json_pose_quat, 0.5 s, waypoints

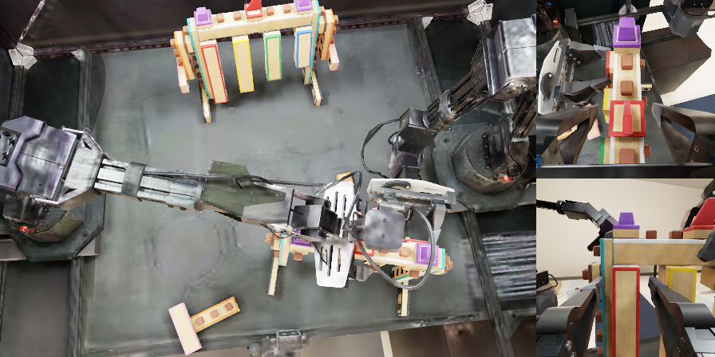R -169 -227 202, -93 24 26, 25 97 1, 52. L -180 -137 243, -18 -67 -72, -97 26 0, 63. Camera -273 25 910, 32 -2 -95, -11 -99 -1
{"right": {"position": [-0.169, -0.227, 0.202], "rotation": [0.787, -0.074, -0.603, -0.104], "gripper": 0.052}, "left": {"position": [-0.180, -0.137, 0.243], "rotation": [0.299, 0.564, -0.735, 0.229], "gripper": 0.063}}

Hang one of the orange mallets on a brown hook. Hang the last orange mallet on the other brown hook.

{"right": {"position": [-0.109, -0.232, 0.179], "rotation": [0.705, -0.059, -0.701, -0.089], "gripper": 0.054}, "left": {"position": [-0.172, -0.105, 0.280], "rotation": [0.303, 0.562, -0.734, 0.231], "gripper": 0.064}}
